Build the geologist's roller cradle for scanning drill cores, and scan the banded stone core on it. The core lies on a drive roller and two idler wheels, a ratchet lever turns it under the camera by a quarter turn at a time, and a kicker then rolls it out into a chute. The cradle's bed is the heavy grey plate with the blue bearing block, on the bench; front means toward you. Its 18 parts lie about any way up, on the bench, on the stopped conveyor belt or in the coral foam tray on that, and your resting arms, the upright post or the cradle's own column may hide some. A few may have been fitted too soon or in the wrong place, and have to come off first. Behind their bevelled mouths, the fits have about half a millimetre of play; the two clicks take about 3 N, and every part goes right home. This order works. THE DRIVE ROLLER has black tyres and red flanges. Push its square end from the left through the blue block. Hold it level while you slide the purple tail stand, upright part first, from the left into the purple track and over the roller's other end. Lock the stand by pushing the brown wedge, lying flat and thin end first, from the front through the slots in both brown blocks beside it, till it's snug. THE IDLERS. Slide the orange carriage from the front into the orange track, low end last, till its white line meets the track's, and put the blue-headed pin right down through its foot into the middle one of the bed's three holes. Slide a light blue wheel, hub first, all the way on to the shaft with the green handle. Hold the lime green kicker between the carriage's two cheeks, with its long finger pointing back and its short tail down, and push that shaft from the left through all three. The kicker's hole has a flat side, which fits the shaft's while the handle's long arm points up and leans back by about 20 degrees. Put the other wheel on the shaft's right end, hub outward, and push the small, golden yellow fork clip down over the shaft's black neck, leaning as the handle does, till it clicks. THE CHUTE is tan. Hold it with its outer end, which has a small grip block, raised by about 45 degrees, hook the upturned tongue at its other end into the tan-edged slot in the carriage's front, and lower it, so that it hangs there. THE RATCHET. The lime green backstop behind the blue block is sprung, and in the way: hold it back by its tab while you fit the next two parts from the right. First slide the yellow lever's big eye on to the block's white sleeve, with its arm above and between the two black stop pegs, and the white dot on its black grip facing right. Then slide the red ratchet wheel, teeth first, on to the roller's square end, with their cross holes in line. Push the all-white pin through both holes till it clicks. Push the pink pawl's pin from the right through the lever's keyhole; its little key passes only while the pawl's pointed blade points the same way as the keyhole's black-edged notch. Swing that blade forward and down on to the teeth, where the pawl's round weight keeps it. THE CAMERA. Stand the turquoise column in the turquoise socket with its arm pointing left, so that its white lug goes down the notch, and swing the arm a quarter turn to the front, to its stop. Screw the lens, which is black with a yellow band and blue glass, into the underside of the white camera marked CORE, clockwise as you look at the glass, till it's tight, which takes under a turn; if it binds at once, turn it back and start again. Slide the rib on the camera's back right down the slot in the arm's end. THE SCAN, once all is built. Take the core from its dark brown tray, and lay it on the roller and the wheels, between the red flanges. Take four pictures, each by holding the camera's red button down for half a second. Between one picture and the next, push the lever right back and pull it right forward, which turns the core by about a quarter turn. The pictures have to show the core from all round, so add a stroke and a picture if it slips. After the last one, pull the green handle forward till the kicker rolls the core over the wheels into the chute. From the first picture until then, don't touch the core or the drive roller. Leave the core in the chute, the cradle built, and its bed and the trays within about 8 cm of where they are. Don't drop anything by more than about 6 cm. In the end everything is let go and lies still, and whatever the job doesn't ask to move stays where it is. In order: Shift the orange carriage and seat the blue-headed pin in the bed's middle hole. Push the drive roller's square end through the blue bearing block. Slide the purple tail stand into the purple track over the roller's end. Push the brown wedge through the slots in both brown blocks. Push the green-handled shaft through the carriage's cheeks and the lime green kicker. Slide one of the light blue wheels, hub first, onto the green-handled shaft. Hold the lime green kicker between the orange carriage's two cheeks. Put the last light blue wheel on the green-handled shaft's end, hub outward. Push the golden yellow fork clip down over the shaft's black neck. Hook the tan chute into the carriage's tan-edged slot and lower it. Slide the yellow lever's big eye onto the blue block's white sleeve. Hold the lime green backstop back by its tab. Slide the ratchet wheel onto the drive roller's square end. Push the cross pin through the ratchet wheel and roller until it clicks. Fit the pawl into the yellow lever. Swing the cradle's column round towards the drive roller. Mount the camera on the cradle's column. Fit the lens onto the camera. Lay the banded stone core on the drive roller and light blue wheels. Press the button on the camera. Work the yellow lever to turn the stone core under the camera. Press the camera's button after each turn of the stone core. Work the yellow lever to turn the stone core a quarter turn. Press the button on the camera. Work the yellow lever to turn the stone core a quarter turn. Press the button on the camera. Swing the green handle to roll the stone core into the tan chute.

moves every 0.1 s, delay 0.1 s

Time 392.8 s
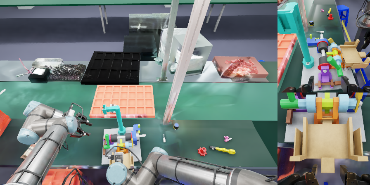C547 R478725311497597526600500509049 L432693360569572503502503400056

R514483497499506499500 L507502514502506506500
R516482498499507499500 L507502514502507506500
R517482499499507498500 L507502514502507506500
R518483500499508498489 L507502514502507506476
R520485501499508498489 L507501514502506505476
